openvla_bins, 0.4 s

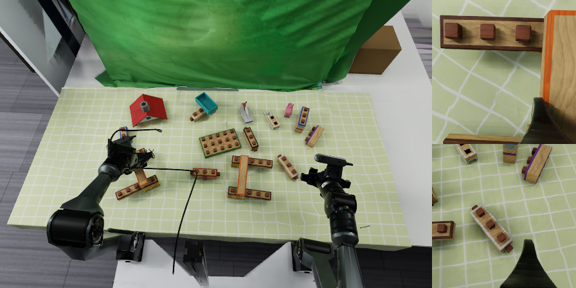R 346 94 860, 14 -25 96, 98 15 -11, 44. L -298 82 966, -11 24 97, 89 -41 20, 31. Camera 977, 0 -46 -89

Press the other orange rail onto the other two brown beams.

128 128 128 128 128 128 116 128 129 130 128 128 128 0
